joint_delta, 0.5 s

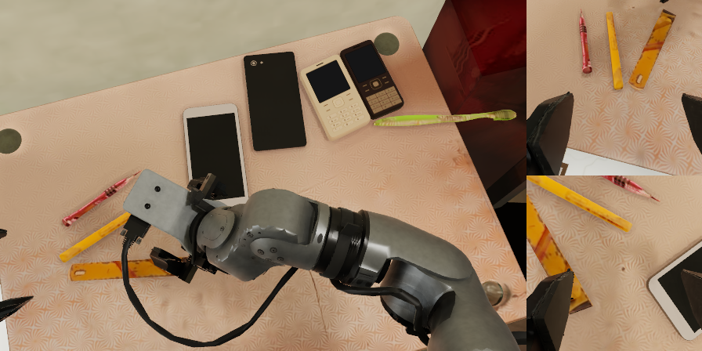R joints -57 -16 49 3 64 62 -28, 299 52 50, 43 40 -81, 76 -64 9, 79. L joints -45 64 -56 61 -53 -32 -82, 280 240 71, 22 -78 -59, -96 -28 2, 79. Camera 98 -10 735, 32 -7 -94, -22 -98 0

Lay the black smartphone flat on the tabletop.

R652446381436452404421501 L500500500500500500500501
